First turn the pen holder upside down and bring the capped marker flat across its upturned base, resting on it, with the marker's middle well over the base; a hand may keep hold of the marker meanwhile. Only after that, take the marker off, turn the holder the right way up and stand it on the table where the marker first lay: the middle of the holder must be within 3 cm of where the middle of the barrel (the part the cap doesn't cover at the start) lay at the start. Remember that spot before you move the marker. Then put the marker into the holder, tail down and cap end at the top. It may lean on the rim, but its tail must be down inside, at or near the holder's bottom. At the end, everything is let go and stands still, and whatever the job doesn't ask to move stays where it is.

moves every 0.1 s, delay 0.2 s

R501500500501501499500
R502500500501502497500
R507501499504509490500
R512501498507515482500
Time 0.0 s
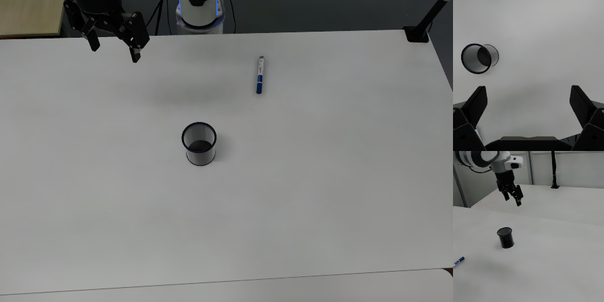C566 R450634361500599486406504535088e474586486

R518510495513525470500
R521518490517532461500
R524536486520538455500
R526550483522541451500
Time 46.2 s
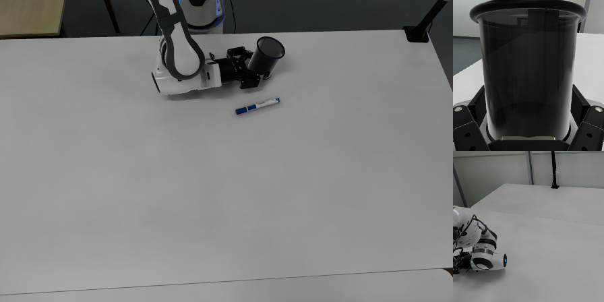C566 R540708421594511532532500405081e454602466

R498501498501500499507
R490500496501500500507
R482498493
R472495486500501502500
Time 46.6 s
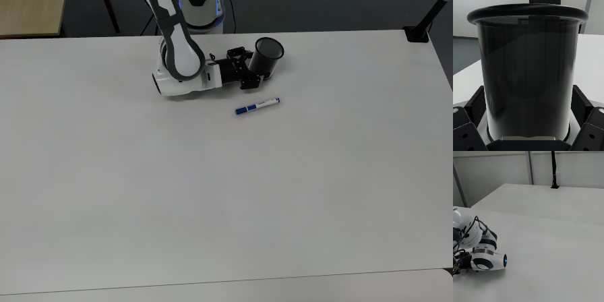C566 R539708421594511532532499405088e452603466

R465491481500501504500
R459489459497500517500e506485515
R455488439493500531500e522477519
R456488421488499543500
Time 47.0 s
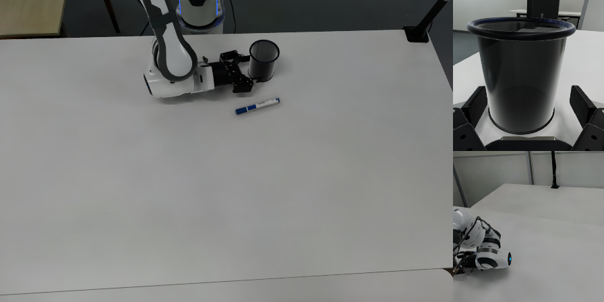C566 R531709415594517530531497405088e452602467

R460487413485499551500
R471487423486500548500
R479489435488500541500
R486495461493502526490
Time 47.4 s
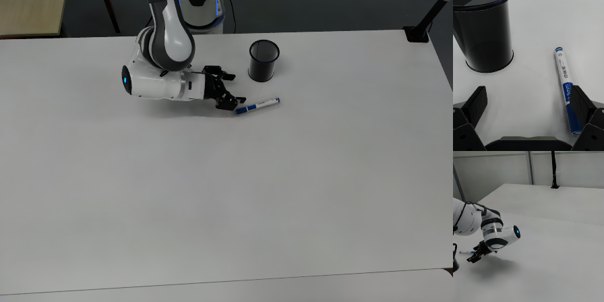C566 R517706387573564525534498406088e459598470

R489500481498503514490
R490505494501503506477
R491506499502503503487
R494505500503503502474
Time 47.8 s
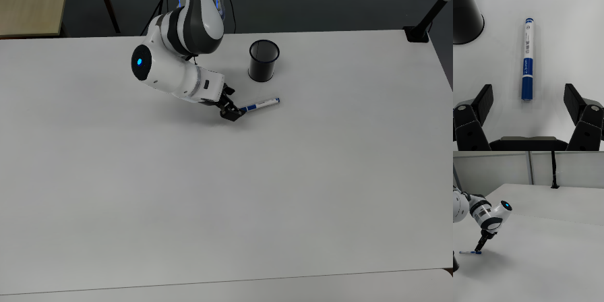C566 R515704380561576521535498407077e464595471

R497503500502503502487
R498503500502503502484
R499503501502503501500
R499503501503503501500
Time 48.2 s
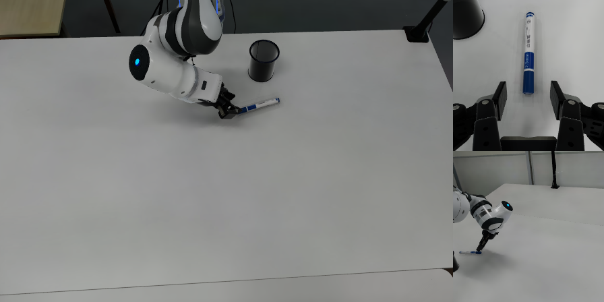C566 R514705380561576521535498406049e464595471

R499503501503502501500
R499503501503502501500
R499503501503502501500
R499503501503502501500
R499503501503503501500
R499502501502502501500
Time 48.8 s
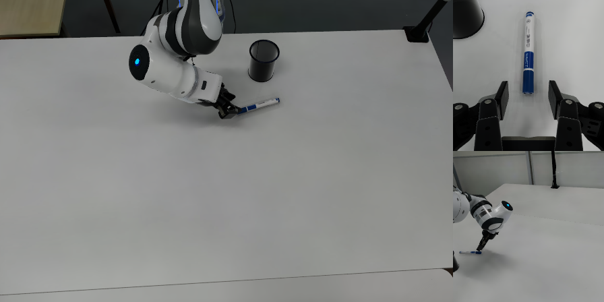C566 R514705380561576521534499406047e464595471

hold
hold
hold
hold
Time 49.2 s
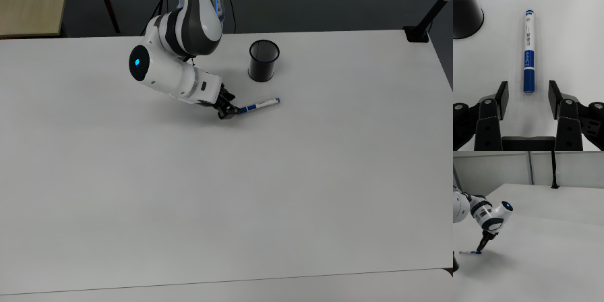C566 R514705380561577521534500406047e464595471

hold
hold
hold
hold
R504503502
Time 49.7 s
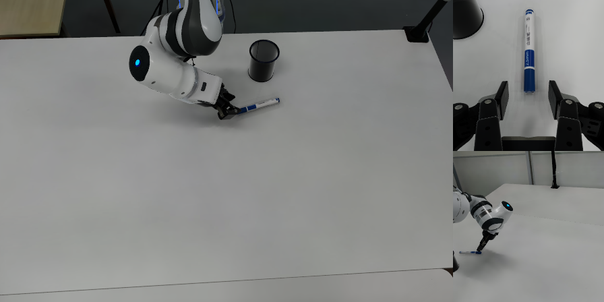C566 R514705380560577522533500406047e465595470

R508506503
R516514506
R522521508
R522524508500500500492
R519522507500501499492
R512517504500501499487
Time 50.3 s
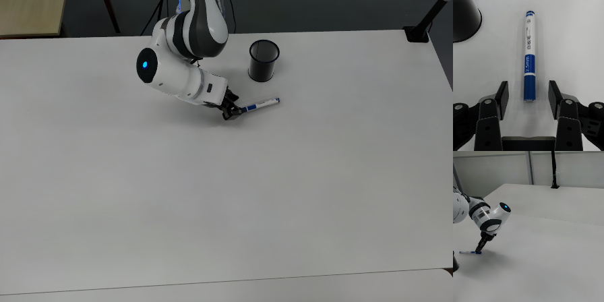C566 R518710382560577523534501406046e465596469

R506513502499501499494
R503510501499501499495
R502509500
R502508501
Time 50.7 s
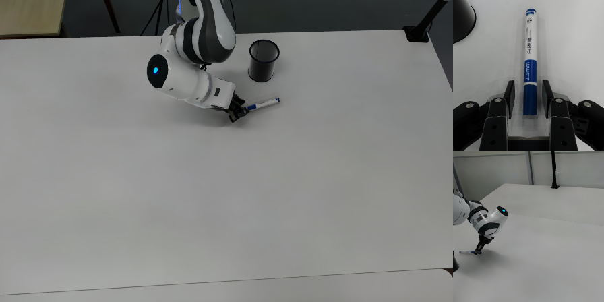C566 R521714383560577523534502406033e465598467

R502507501
R502506501499500500466
R502505501499500500466
R502504501498500500469
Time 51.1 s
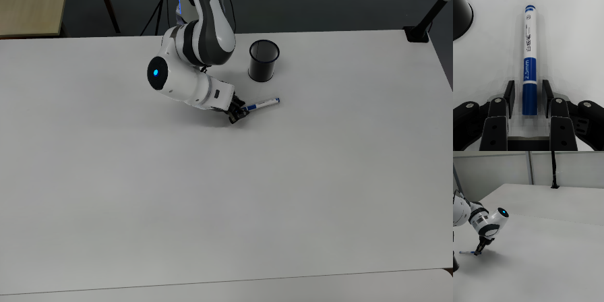C566 R521715383560576523534502406031e465598467

R501503501498500500484
R501503501498500500484
R501502501499500500484
R501491501
R501480501
R502454505497500503490
R502430510496500507490
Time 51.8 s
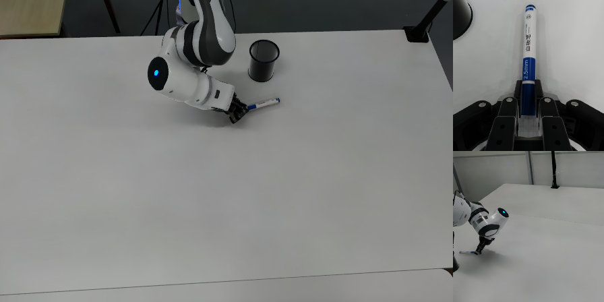C566 R521715382560577523534501406016e466597468

R503409523494500516490
R502398534491500524490
R501396546488501533490
R498401556486501540490
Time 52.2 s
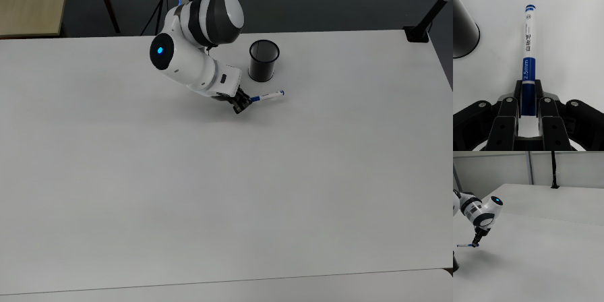C566 R524689383549585517534500406016e477589484

R496410561485501543490
R494418561484502545490
R491441558484502544490
R490461554484503544490e545514581
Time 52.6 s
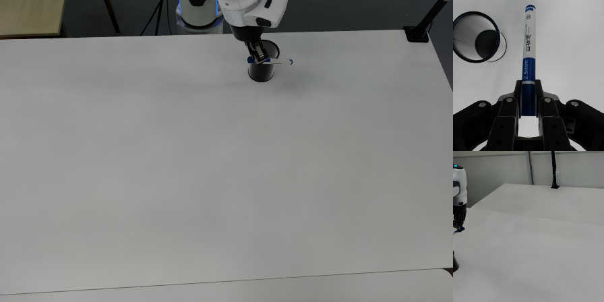C566 R527662395516599506535499406016e492582507

R490490549486503542490e538518567
R490510544487503539490
R489523535490502532490
R487528527492502526490
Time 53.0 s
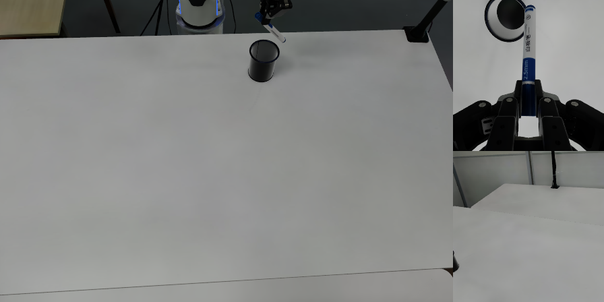C566 R529651409474596489535499406016e504585529

R486523516495502517490
R487517507496502510490
R489510499498501505490
R491507496498501503490
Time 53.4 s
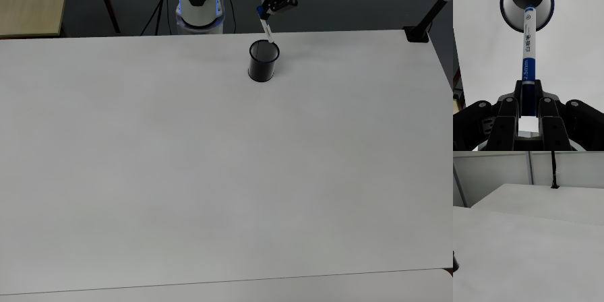C566 R528657418455588485534501406016e510589537

R493507495
R493506495
R493506495
R493506495
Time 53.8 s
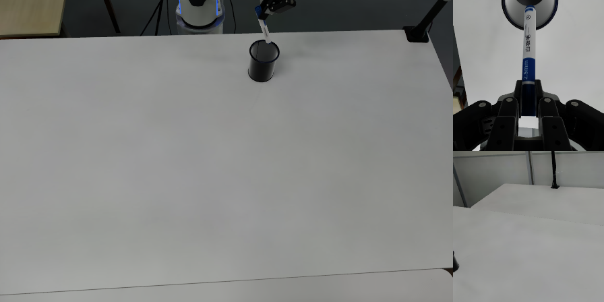C566 R528657418454588484533500406016e510589538

R493506496
R493506496
R494506496
R495505497
R496504497
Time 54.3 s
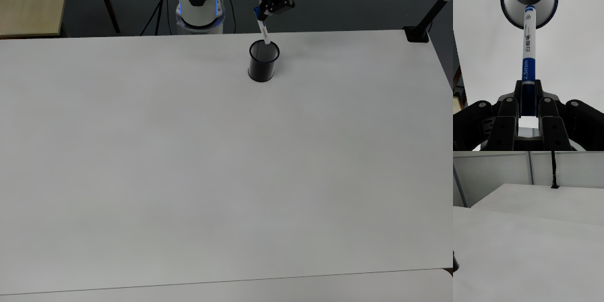C566 R527658417454587484533500406016e510589538

R496504497
R496504497
R496504497
R496504497
R497503498
R498501499
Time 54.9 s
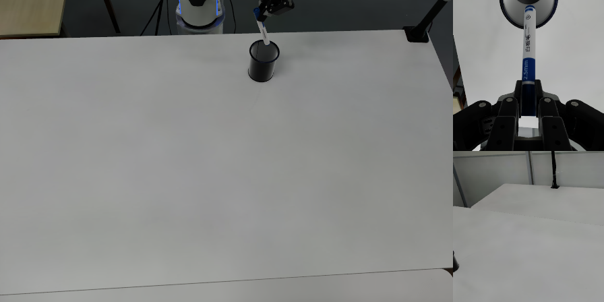C566 R527659417454587484533500406016e511590538

hold
hold
hold
hold
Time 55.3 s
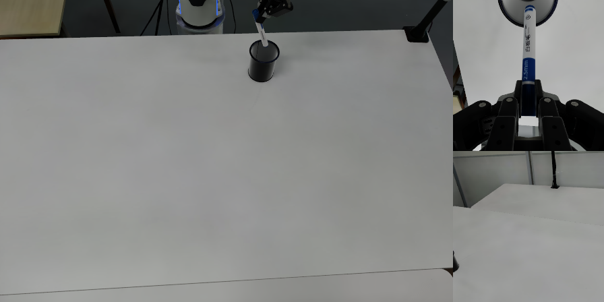C566 R526659417453586483532500405016e512590538

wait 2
R500504500
R500508500
R500523500
R500535500
R504547502
R507554504
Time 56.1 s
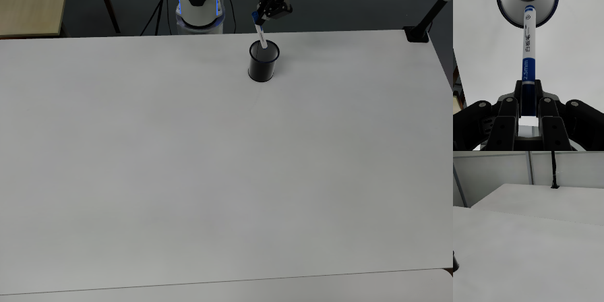C566 R526665416452586483534500406016e513590538

R512556505
R515555506501501497490e495491477
R516545505501502497490e494491477
R516536505501502497490
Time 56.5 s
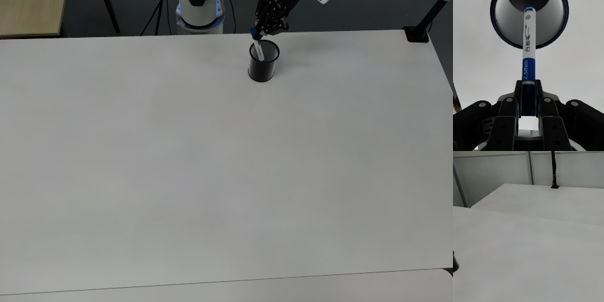C566 R527679417451585482535500406016e514590536

R513524503501502497490
R511516501501501497490
R508509500
R507505500
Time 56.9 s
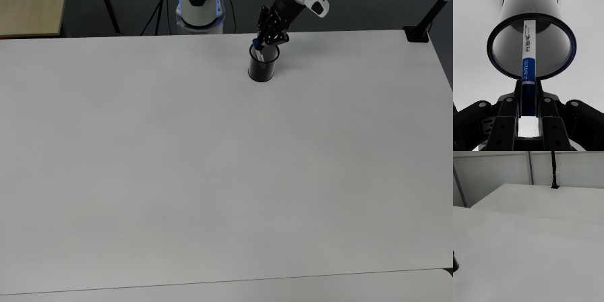C566 R529687418451586483534500406016e514590533

R506503501500501498531
R506502501500501499531
R506502501500501499531
R506503501500501499520
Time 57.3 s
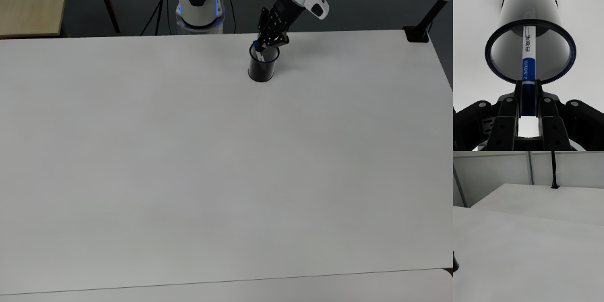C566 R529688418452586483534500406027e514589532

R507502501500501498508
R507501501
R510487502
R513473504
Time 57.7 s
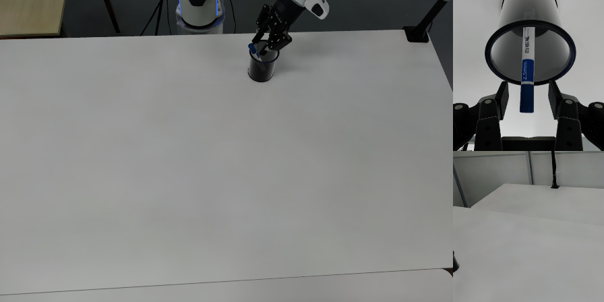C566 R530688418452586482535500406047e514589533

R518455506
R519442510
R519439513e488497507
R518442514e488497505
R513459513503500500500
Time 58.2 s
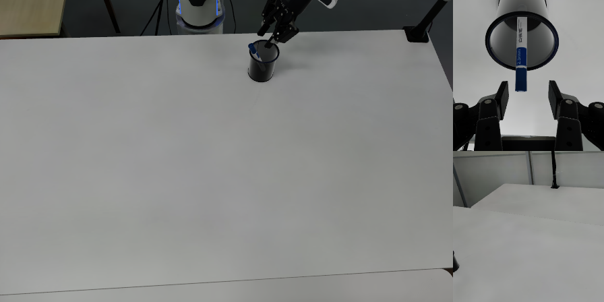C566 R534675417453586481534498406047e513589534

R507474510504500500500
R502487508504500500500
R500493507504501500500
R500495507503500500500
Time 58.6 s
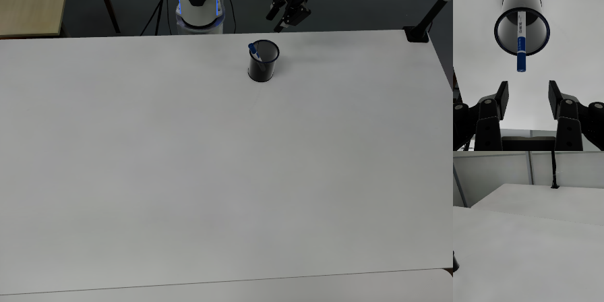C566 R537666419453586481534497406047e511589536

R501495507503500500500
R501495507503500500500
R501495507503500500500
R501495507503500500500
R501495507503500500500
R501495506503500500500
R501497504
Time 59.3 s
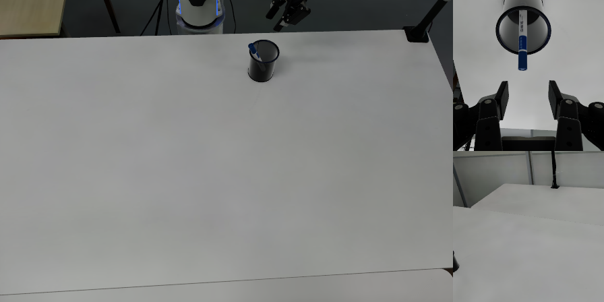C566 R537665419453586482533498406047e511589536

R501499502
hold
R501502501
R502502500
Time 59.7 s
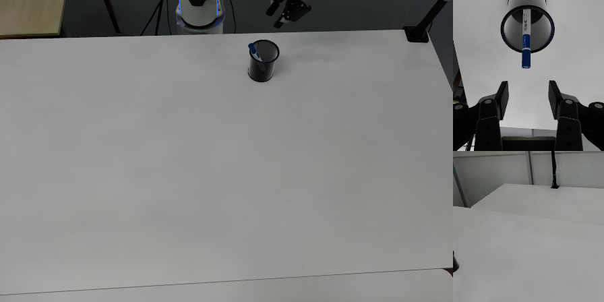C566 R537664420452586482533499406047e511589536

R502502500
R502501500
R502501501
R502501501
R501501501
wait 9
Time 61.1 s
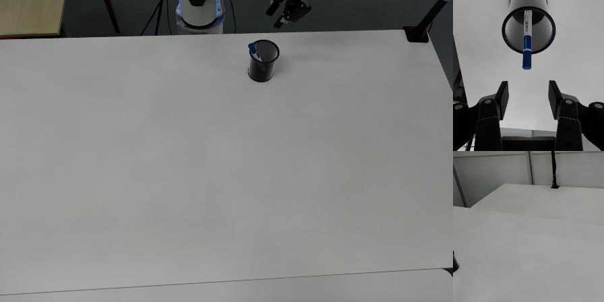C566 R537664421453587483533500406047e510588535

hold
hold
hold
hold
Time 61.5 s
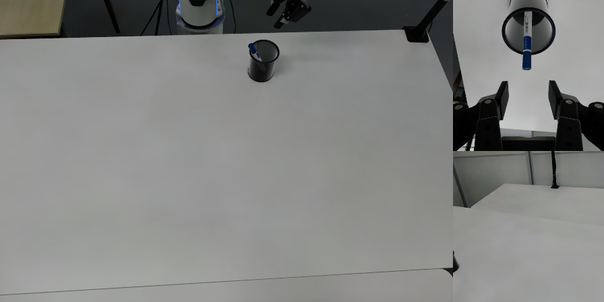C566 R537664420453587484534500406047e510588535

done
